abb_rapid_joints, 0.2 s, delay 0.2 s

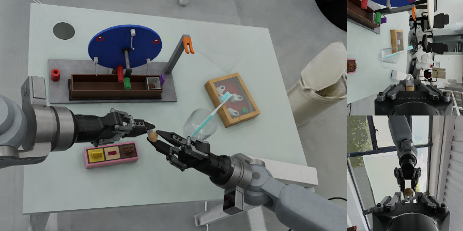R joints -40 39 -39 92 -48 32 46, 413 -13 226, 31 89 33, 7 -36 93, 31. L joints 39 -33 13 -106 -150 41 -22, 431 4 233, 16 -91 -37, 7 -37 93, 18. Camera 161 195 880, 40 -33 -86, -13 -94 31
T_ROB_R: MoveAbsJ [-40.5,39.3,-38.7,91.6,-48.3,31.8,46.2], vmax, fine, tool0;
T_ROB_R: g_MoveTo 31.0;
T_ROB_L: MoveAbsJ [38.6,-32.9,13.2,-106.1,-150.2,41.5,-21.8], vmax, fine, tool0;
T_ROB_L: g_MoveTo 17.9;

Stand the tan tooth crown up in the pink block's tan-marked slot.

T_ROB_R: MoveAbsJ [-39.4,39.1,-40.1,91.8,-48.0,31.6,46.5], vmax, fine, tool0;
T_ROB_R: g_MoveTo 7.1;
T_ROB_L: MoveAbsJ [38.6,-32.9,13.3,-106.1,-150.1,41.5,-21.8], vmax, fine, tool0;
T_ROB_L: g_MoveTo 2.9;
